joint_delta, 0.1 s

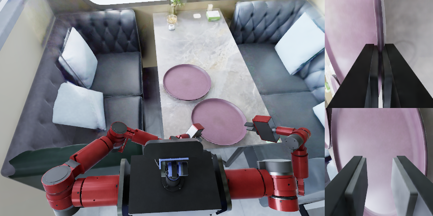R joints 114 -54 96 116 67 -93 -112, 356 -476 384, 54 51 -67, -45 -50 -74, 20. L joints -149 -122 -152 -64 -21 50 11, 343 -189 341, 44 -58 -69, -41 55 -73, 2. Camera -151 31 1366, 56 -1 -83, -5 -100 -2

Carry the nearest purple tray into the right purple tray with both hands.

R482497512507499502491500 L509487503515508505486498
